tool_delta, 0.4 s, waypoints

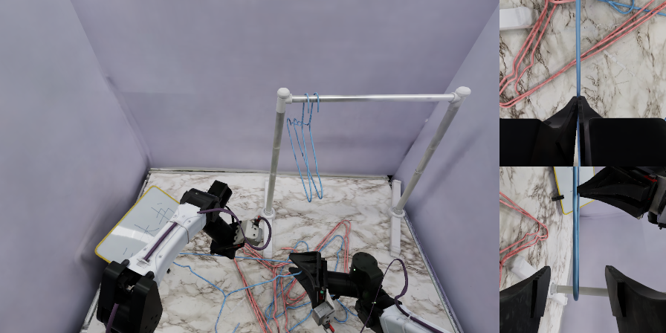R 131 721 304, -98 13 18, -10 -98 17, 63. L -43 737 344, 56 81 -17, -15 -10 -98, 3. Camera 896, 1 72 69, 100 -1 0

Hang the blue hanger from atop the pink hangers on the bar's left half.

R502500501500501501501 L498501500500499500497
